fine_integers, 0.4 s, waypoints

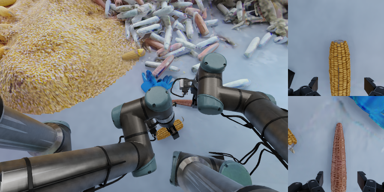R 347 -268 76, -2 -11 -99, 99 -14 0, 68. L 207 -129 80, -9 -26 -96, 89 42 -20, 88. Camera 77 -1 771, 38 -2 -92, -2 -100 1
34709,-26832,7599,23134,20186,-1294,6758,20686,-12895,7998,16054,25927,-4229,8760

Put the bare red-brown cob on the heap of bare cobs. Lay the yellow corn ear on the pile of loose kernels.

34514,-27152,2349,23267,20041,-1303,2715,20031,-13958,2984,16072,25906,-4231,4760
